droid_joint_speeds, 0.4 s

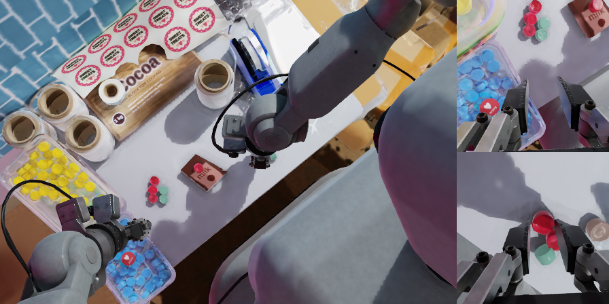R joints -19 69 -85 81 94 -34 38, 222 -38 15, -1 0 -100, 74 -68 -1, 26. L joints 52 -25 30 -99 -74 40 -3, 243 248 129, 0 -31 -95, -37 -88 29, 27. Camera 101 143 1280, 13 -10 -99, -62 -78 0

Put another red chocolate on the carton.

[0.03, 0.01, -0.05, 0.00, 0.04, 0.03, 0.00, 0.74, 0.00, 0.00, 0.00, 0.00, 0.00, 0.00, 0.00, 0.74]
